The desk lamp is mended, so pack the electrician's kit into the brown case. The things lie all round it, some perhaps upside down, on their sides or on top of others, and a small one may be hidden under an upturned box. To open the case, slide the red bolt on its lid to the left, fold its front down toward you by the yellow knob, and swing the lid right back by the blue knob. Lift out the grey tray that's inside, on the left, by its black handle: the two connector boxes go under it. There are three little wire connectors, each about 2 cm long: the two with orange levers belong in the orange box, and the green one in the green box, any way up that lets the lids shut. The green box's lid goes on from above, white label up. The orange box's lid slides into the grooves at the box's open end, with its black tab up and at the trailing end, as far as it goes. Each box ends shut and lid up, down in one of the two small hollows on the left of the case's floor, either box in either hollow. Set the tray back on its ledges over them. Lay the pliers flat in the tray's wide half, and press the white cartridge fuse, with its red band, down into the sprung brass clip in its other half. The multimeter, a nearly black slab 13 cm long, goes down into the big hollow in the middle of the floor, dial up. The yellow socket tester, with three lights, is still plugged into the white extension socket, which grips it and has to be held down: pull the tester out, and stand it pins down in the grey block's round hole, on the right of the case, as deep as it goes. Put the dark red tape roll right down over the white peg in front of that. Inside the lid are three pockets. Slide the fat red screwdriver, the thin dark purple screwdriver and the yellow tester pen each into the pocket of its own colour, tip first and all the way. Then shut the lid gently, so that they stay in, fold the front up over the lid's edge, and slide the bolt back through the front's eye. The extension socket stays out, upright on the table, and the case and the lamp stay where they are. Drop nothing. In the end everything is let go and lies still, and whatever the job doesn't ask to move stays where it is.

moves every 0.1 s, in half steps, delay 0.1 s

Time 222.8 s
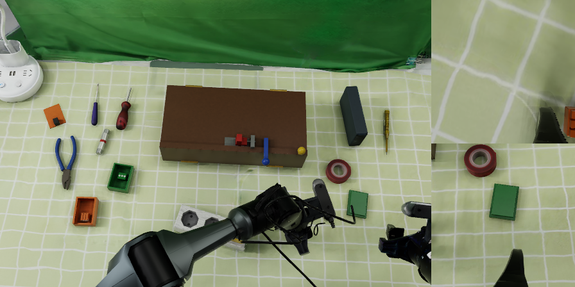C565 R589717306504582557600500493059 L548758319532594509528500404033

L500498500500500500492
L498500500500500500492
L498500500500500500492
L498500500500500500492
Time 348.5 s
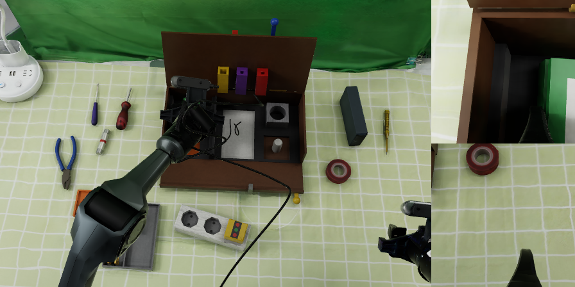C565 R589718306503583556600501494047 L485753386490585552599513497046

L508500494
L504498496
L502498498
hold
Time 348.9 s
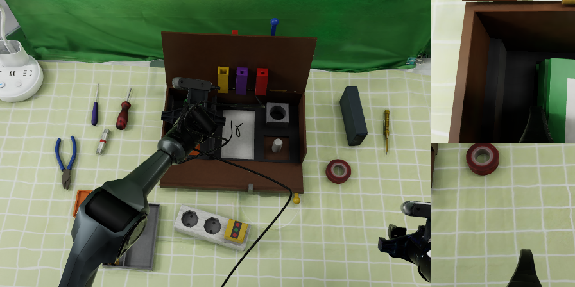C565 R589718306503583556600501494047 L486753386491585552599513497046

hold
hold
L500498500500498500514
L500498500500498500513
L500498500500498500508
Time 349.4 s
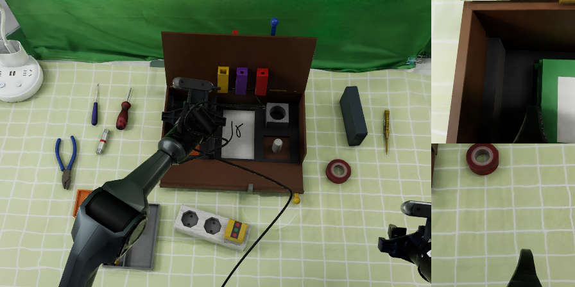C565 R589718306503583556600501494047 L486753385490585552599513497057

hold
hold
hold
L496488500
L490478497
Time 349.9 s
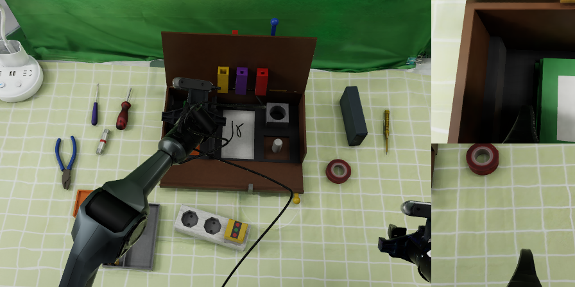C565 R589718306503583556600501494047 L486752385490585552599513498057

L491456486
L491442476
L492448472
L496458470
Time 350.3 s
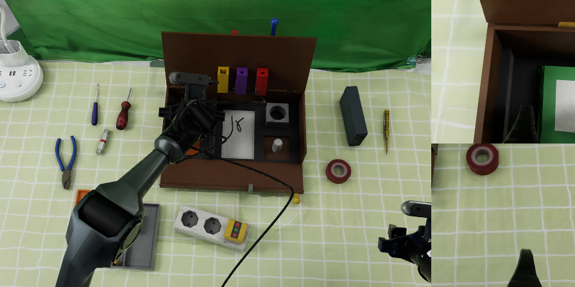C565 R589718306503583556600501494047 L485742384491584554599512499057

L497482478494502502500
L497500484494502502500
L495512490494502502500
L496512492
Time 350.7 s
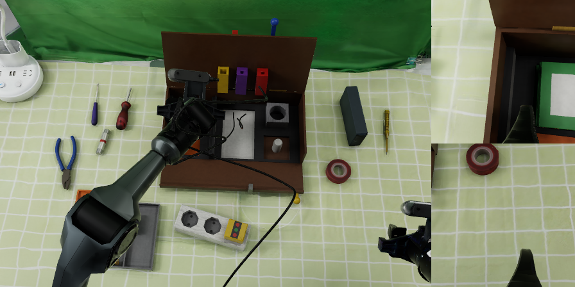C565 R589718306503583556600501494047 L485738382491584554599512499057

L496512494
L496512494
L496508496
L496506498
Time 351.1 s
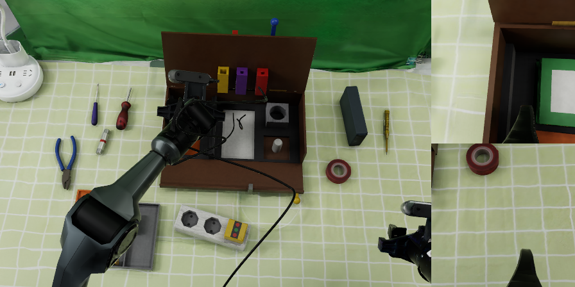C565 R589718306503583556600501494047 L485739381491584553599512498057

L498504498
hold
hold
hold
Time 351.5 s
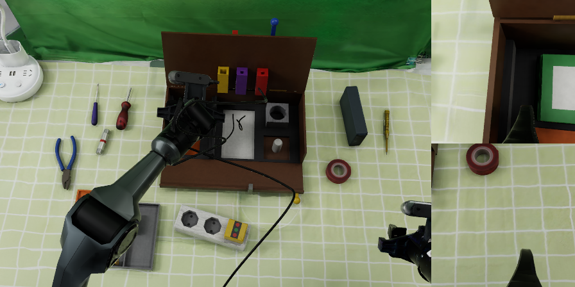C565 R589718306503583556600501494047 L485740381490585552599513497057

hold
L492476496502500500510
L488452493500500500510
L468446474500500498505
L454452459
L443462451498500496500
